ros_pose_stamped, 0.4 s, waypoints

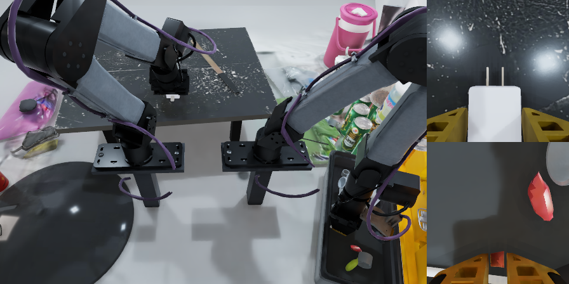R -126 -350 74, -21 -4 -98, -76 64 13, 10. L 227 83 232, 54 -1 -84, -2 -100 0, 37. Camera -417 1 770, 64 -4 -77, -4 -100 2
right_pose: {position: {x: -0.1255, y: -0.3505, z: 0.0737}, orientation: {x: 0.424, y: -0.900, z: -0.026, w: 0.103}}
right_gripper: {position: 0.0098}
left_pose: {position: {x: 0.2269, y: 0.0828, z: 0.2325}, orientation: {x: 0.960, y: -0.012, z: 0.279, w: 0.002}}
left_gripper: {position: 0.0375}

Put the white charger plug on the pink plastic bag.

right_pose: {position: {x: -0.1150, y: -0.3358, z: 0.0987}, orientation: {x: 0.424, y: -0.900, z: -0.025, w: 0.103}}
right_gripper: {position: 0.0056}
left_pose: {position: {x: 0.2073, y: 0.0935, z: 0.2525}, orientation: {x: 0.961, y: -0.016, z: 0.275, w: 0.007}}
left_gripper: {position: 0.0319}
